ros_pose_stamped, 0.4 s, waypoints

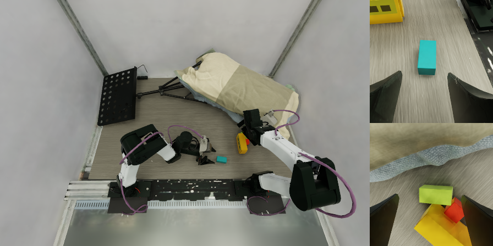R 280 -307 62, 53 -38 -76, -77 -59 -24, 87. L 152 -113 39, -15 -97 -20, -99 15 1, 64. Camera -110 13 854, 49 2 -87, -1 -100 -3
right_pose: {position: {x: 0.2802, y: -0.3074, z: 0.0624}, orientation: {x: 0.822, y: -0.450, z: 0.346, w: 0.041}}
right_gripper: {position: 0.0872}
left_pose: {position: {x: 0.1518, y: -0.1125, z: 0.0389}, orientation: {x: 0.506, y: -0.587, z: 0.409, w: 0.481}}
left_gripper: {position: 0.0638}

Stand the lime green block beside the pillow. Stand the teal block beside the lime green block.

right_pose: {position: {x: 0.2821, y: -0.3075, z: 0.0656}, orientation: {x: 0.821, y: -0.449, z: 0.351, w: 0.040}}
left_pose: {position: {x: 0.1503, y: -0.1219, z: 0.0513}, orientation: {x: 0.478, y: -0.593, z: 0.424, w: 0.490}}
left_gripper: {position: 0.0639}
